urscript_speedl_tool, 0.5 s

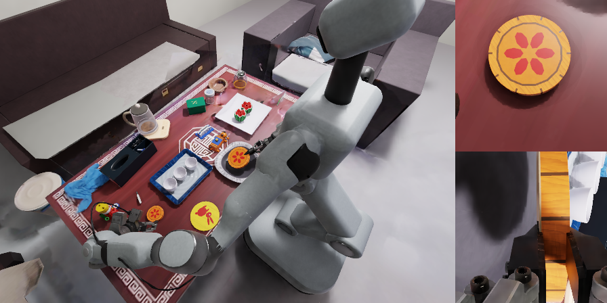R 106 942 618, -86 41 -30, -38 -91 -14, 15. L -375 945 254, 9 86 50, 98 0 -18, 98. Camera 1035, 0 83 56, 100 0 0

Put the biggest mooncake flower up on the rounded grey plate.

speedl(in_tool([0.000, -0.016, 0.007, 0.00, 0.00, 0.00]), a=5) # right
rq_move(255) # right
speedl(in_tool([0.000, 0.000, 0.000, 0.00, 0.00, 0.00]), a=5) # left
rq_move(4) # left
